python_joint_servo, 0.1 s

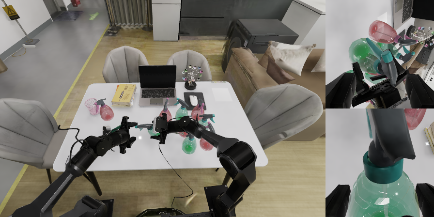R joints 29 99 -67 64 28 -106, 340 25 169, 31 73 -61, 94 -12 33, 68. L joints -29 67 -56 -9 36 -95, 273 116 262, 64 -45 -62, 63 -15 76, 54. Camera -115 0 864, 66 -3 -75, -5 -100 0
right.servo_j([0.503, 1.720, -1.169, 1.116, 0.497, -1.847])
right.gripper.move(0.068)
left.servo_j([-0.510, 1.164, -0.982, -0.164, 0.637, -1.666])
left.gripper.move(0.054)

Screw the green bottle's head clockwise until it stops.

right.servo_j([0.537, 1.719, -1.128, 1.050, 0.431, -1.846])
right.gripper.move(0.050)
left.servo_j([-0.455, 1.272, -1.065, -0.295, 0.792, -1.707])
left.gripper.move(0.049)
